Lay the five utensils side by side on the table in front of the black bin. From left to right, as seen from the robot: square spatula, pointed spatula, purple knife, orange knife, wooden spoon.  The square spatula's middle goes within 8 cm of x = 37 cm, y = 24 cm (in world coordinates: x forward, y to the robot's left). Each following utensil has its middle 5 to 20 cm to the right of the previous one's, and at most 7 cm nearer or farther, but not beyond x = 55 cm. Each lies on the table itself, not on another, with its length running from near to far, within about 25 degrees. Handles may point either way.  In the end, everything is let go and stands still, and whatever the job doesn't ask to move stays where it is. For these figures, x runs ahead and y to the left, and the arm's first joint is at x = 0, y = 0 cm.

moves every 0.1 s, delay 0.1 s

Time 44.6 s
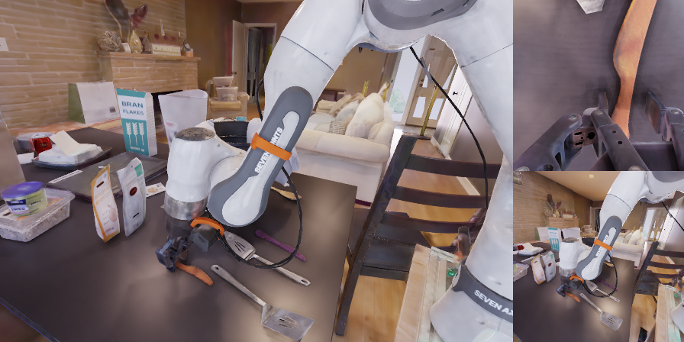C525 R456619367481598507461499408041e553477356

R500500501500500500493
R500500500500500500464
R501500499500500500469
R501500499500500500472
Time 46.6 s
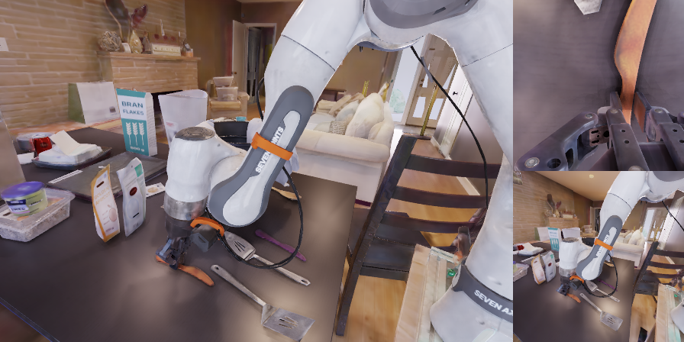C525 R457617366481598508461500408020e554476355

R564449500500506500490
R582457511500508499490
R593471523500509499490
R595481529499509500490
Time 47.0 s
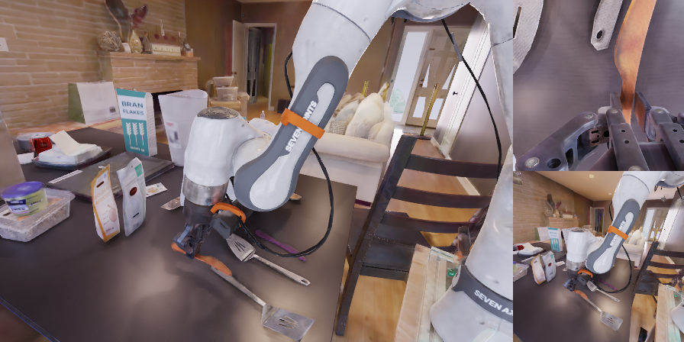C525 R471607366481598509457500410020e565465351

R591488534499508500490
R587491538500506500490
R581492542500505500490
R577493546501505501490
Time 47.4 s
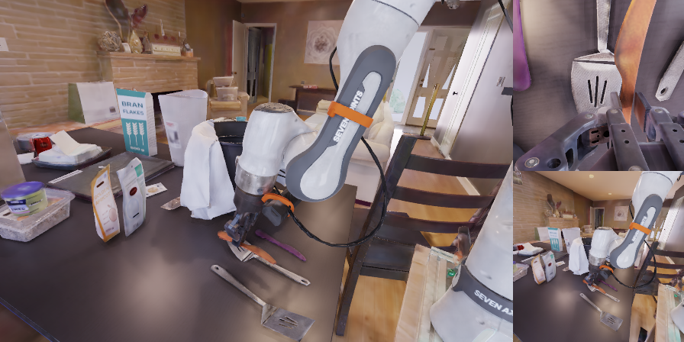C525 R497606377483598509449499414020e578457350

R571494551501504501490
R566496554502503501490
R557499555
R549501554
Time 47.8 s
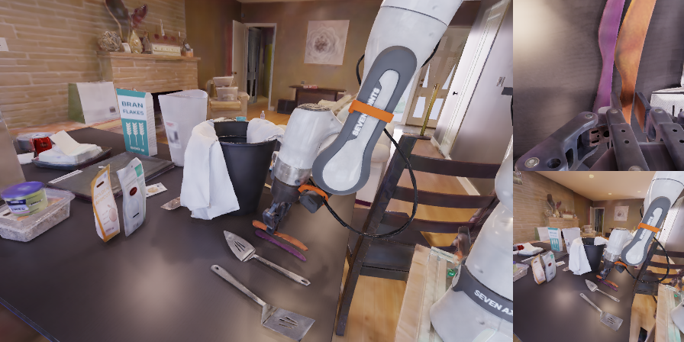C525 R519607392484598510443499418020e586455352

R537507549502499500490
R527513544
R514521533
R504527527
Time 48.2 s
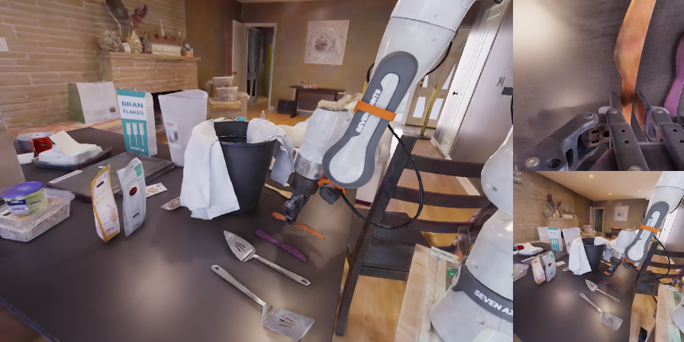C525 R532610405484598512441501419019e590456357

R496527520501497501490
R492525515501497500490
R491517511501497500490
R492509510
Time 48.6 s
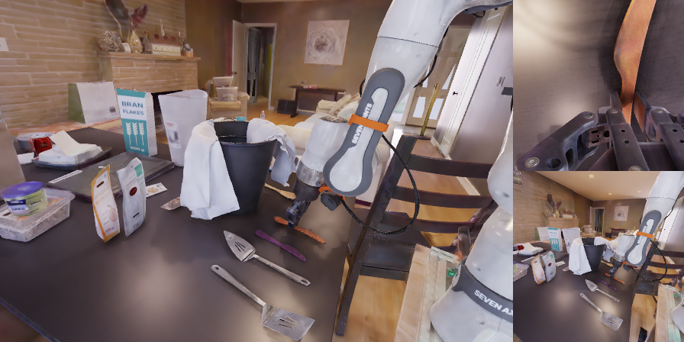C525 R534616409484598512442500419019e587460363

R493502510
R495500510
R496499509
R496500509
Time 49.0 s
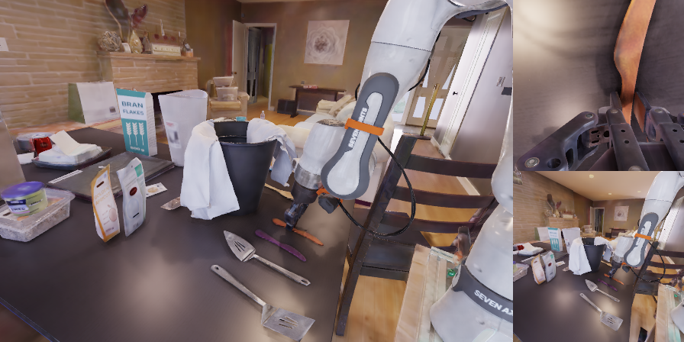C525 R533618409484598512442500418019e585461365

R497500508500499500524
R499501505500499500524
R500501503500499500523
R501501501500499500514
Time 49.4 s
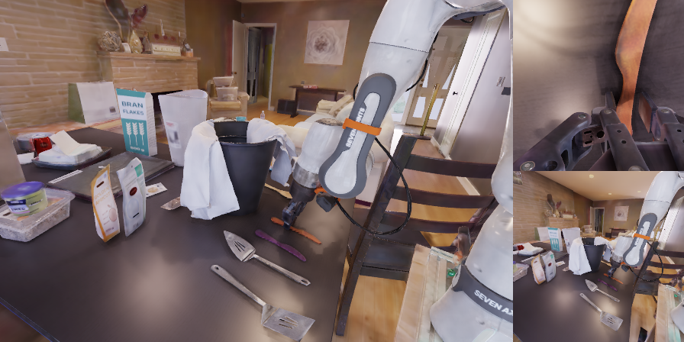C525 R532618412483598513442501418034e584462366

hold
hold
hold
hold
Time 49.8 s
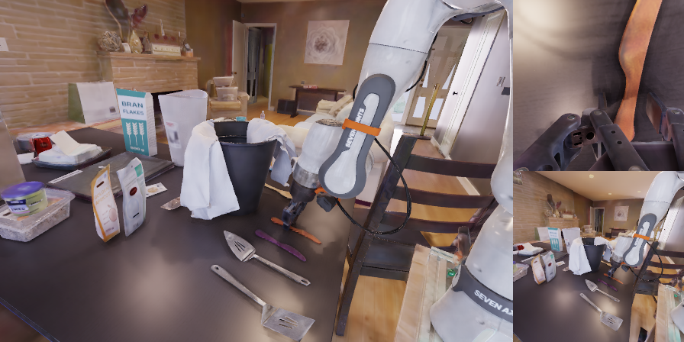C525 R532619412483598513443501418043e584462366

R500499498
R500499498
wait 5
R502484499
R504469498
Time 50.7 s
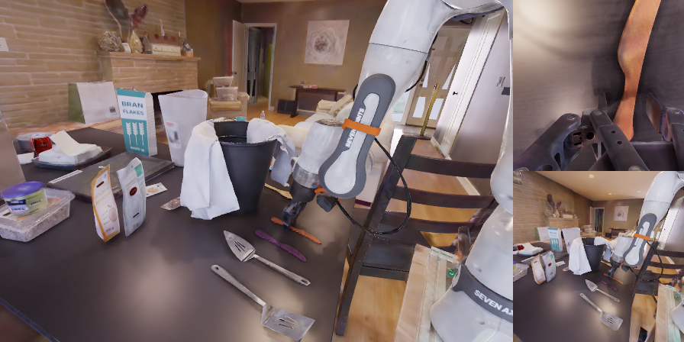C525 R532618412483598512443501418043e586462366

R512453511502501502500
R522442524504502503500
R532454544508504507500
R538471557510505509500
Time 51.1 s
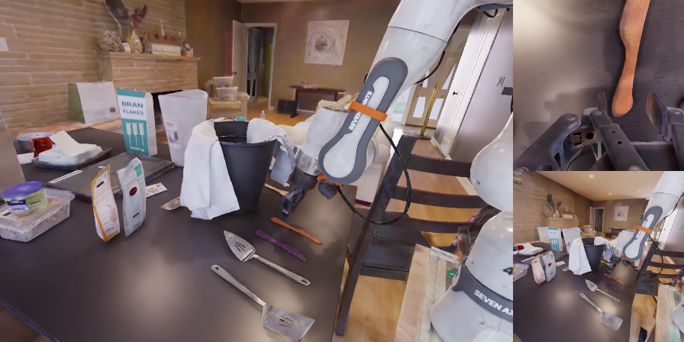C525 R530610414478597513443498418043e593458364

R538487564510505512509
R532497567510505515509
R522503566509505517516
R514506567508504518509
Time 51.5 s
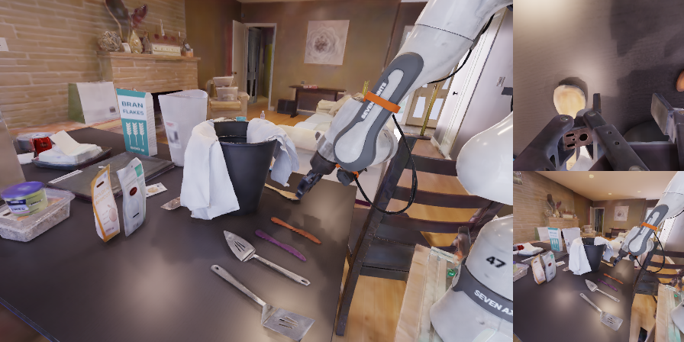C525 R545601435469591527438502421053e607458366

R503515556506503516516
R495523546504502513509
R489521529503500509507
R488515517502500505500
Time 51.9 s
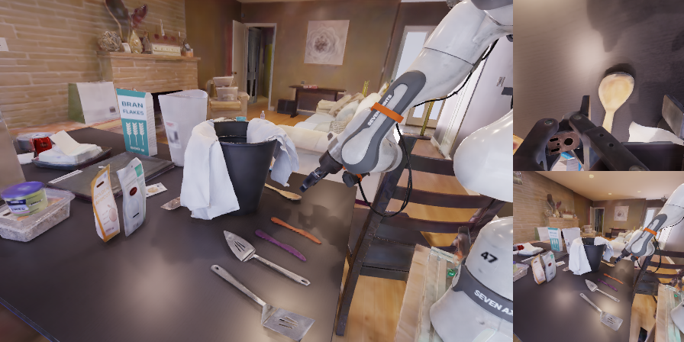C525 R550604450459585533435499424071e618466377

R491509510501500503500
R493504507
R496501507
R496501506
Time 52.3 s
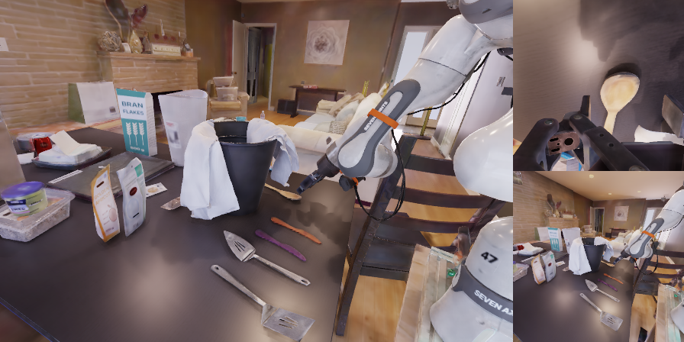C525 R548607452456583534435497424071e620471382

R497502505
R498502503
R499502501
hold
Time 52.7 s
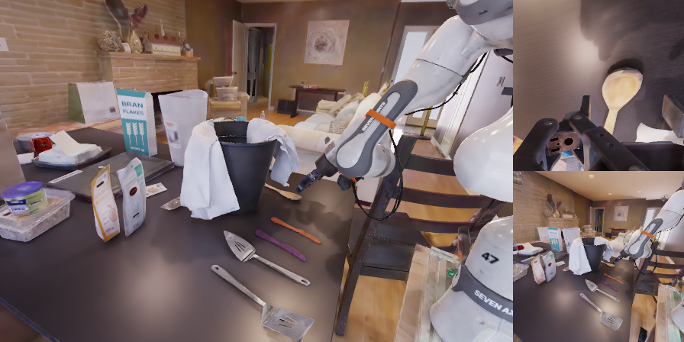C525 R548607453456583534436498423071e619472383

hold
hold
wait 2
R493507504
R486515509
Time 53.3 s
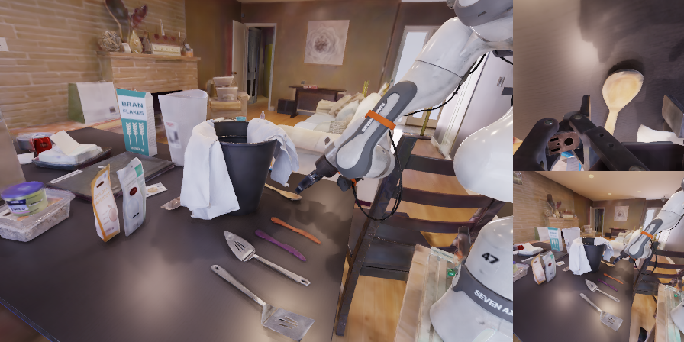C525 R548607453456583534436498423071e619472384

R480522513
R476528516
R479526515
R483523514
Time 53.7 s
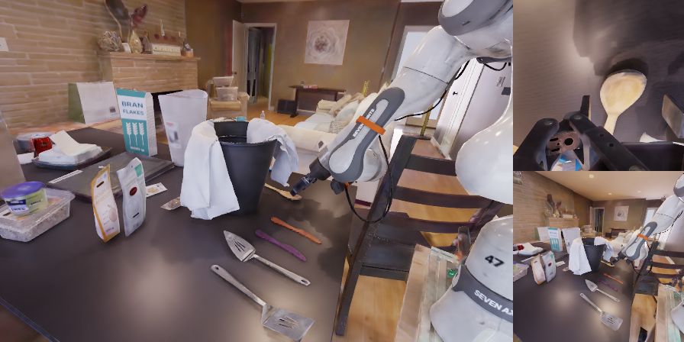C525 R543612456456583534437498423071e614476388

R490516511
R495511508
R499506505
R501504503
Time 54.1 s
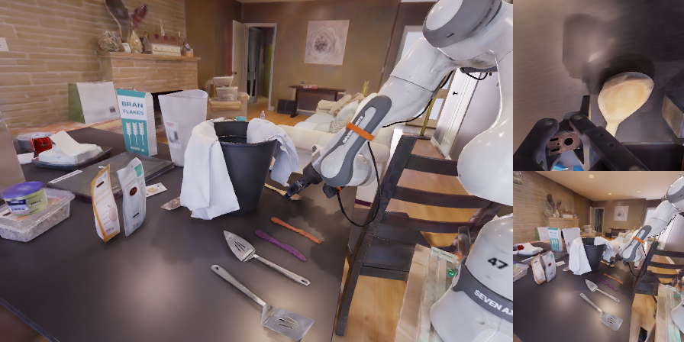C525 R539617458455583534436497423071e611481392

R501502502
R501502501
R501502501
R501502501
R501502501501500499491
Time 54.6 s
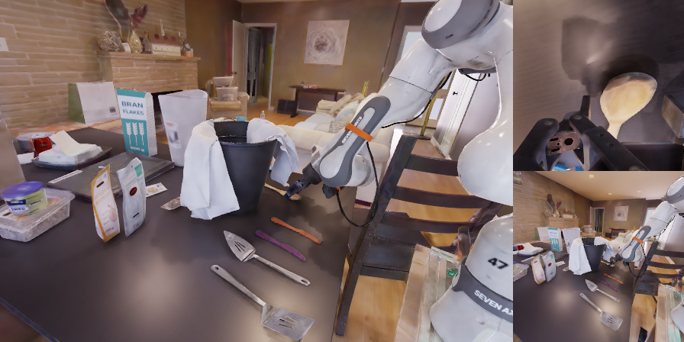C525 R539617459456583534435497424071e611481392

R501501500501499499491
R501501500501499499460
R501501499500500500460
R501500500500500500460
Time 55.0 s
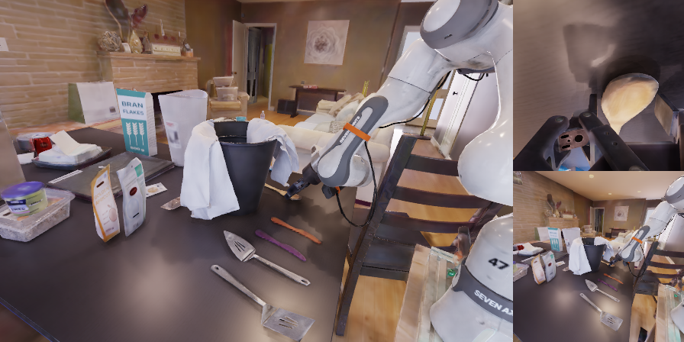C525 R539618459456583535436498424053e610481392

R501500499500500500460
R501500499500500500460
R501500499500500500460
R509495491
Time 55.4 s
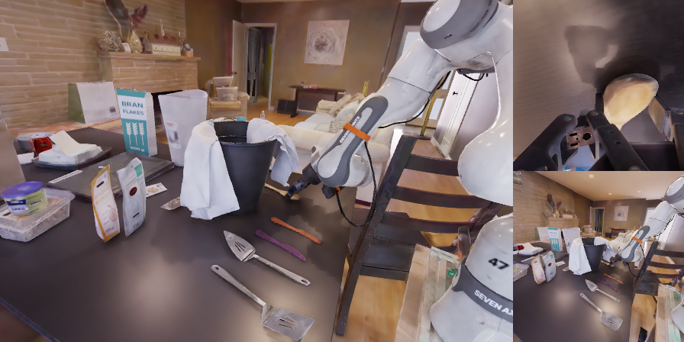C525 R539618459456583535436498424048e610481392

R517489483
R526487465500499499490
R533484448
R534484433498496498490
